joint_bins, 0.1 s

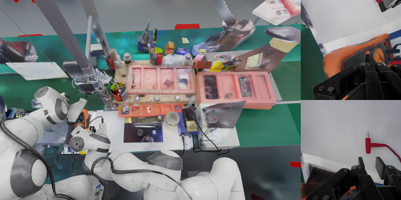R joints -92 -47 157 -92 2 147 -22, 304 326 45, 29 8 -95, -95 -4 -30, 26. L joints 17 -3 -6 -149 -12 138 -50, 396 409 112, -10 -15 -98, -93 36 4, 0. Camera 75 -38 1141, 40 0 -92, -3 -100 -1

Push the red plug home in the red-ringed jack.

128 125 128 133 128 122 129 78 128 128 128 128 128 128 128 0
